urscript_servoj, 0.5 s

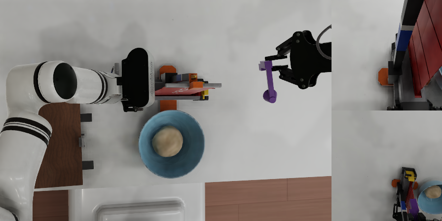R joints 72 62 27 69 -51 63 105, 382 -110 288, 0 44 -90, -98 -19 -9, 11. L joints -41 -108 116 37 -86 -58 93, 342 79 44, 1 -54 -84, -100 -3 0, 44. Camera 303 205 854, 0 -22 -98, 1 -98 22
servoj([1.2635, 1.0855, 0.4738, 1.2025, -0.8923, 1.0973, 1.8253]) # right
rq_move(207) # right
servoj([-0.7108, -1.8904, 2.0250, 0.6452, -1.5023, -1.0072, 1.6202]) # left
rq_move(64) # left

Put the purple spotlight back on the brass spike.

servoj([1.1978, 1.1594, 0.5479, 1.2238, -0.7858, 1.0005, 1.8853]) # right
rq_move(255) # right
rq_move(254) # left
